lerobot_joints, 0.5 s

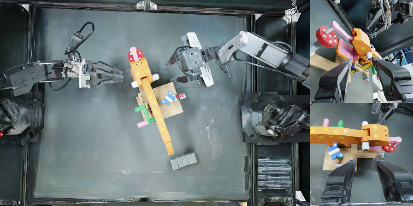R joints -39 -7 26 -127 -53 92, 136 -75 211, -24 71 -66, 93 37 6, 35. L joints 37 -5 57 -134 51 93, 129 81 182, 2 -99 -15, -49 -14 86, 41. Camera 10 10 846, 5 -6 -100, 1 -100 6
{"right_j1.pos": -38.8, "right_j2.pos": -7.2, "right_j3.pos": 26.5, "right_j4.pos": -127.0, "right_j5.pos": -52.6, "right_j6.pos": 92.0, "right_grip.pos": 55, "left_j1.pos": 36.9, "left_j2.pos": -5.3, "left_j3.pos": 56.8, "left_j4.pos": -134.5, "left_j5.pos": 51.3, "left_j6.pos": 93.0, "left_grip.pos": 65}

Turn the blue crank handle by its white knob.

{"right_j1.pos": -46.7, "right_j2.pos": -4.5, "right_j3.pos": 37.5, "right_j4.pos": -117.3, "right_j5.pos": -58.2, "right_j6.pos": 74.1, "right_grip.pos": 56, "left_j1.pos": 44.3, "left_j2.pos": -0.3, "left_j3.pos": 55.0, "left_j4.pos": -125.2, "left_j5.pos": 52.2, "left_j6.pos": 112.7, "left_grip.pos": 63}
